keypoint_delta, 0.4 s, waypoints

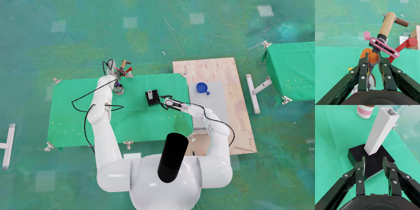R 16 1310 462, -75 49 44, 34 -28 90, 38. L -315 1215 648, -6 80 59, 99 -1 12, 20. Camera 1415, 0 95 30, 100 0 0

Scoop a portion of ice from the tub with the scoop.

R500500500498501496502499504 L501501500482500497521500502
